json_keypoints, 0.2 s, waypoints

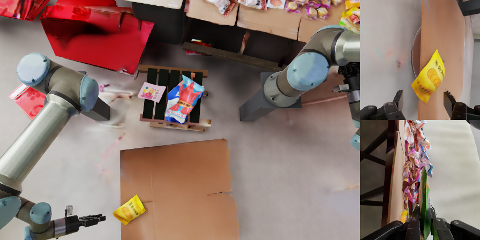R 158 -732 545, 98 19 11, -11 -2 99, 15. L -577 358 212, 10 -83 -55, 7 -55 83, 63. Camera -304 -23 1426, 18 -1 -98, 0 -100 1
{"right": {"points": [40.8, -754.0, 532.4, 159.8, -731.1, 528.2, 156.1, -731.9, 562.6]}, "left": {"points": [-589.0, 456.9, 278.1, -574.0, 334.8, 246.5, -579.5, 380.5, 177.0]}}

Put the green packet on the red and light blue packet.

{"right": {"points": [32.4, -756.9, 534.6, 151.4, -734.2, 530.1, 148.0, -734.9, 563.8]}, "left": {"points": [-589.5, 457.6, 278.2, -574.5, 335.2, 247.1, -579.8, 381.5, 176.7]}}
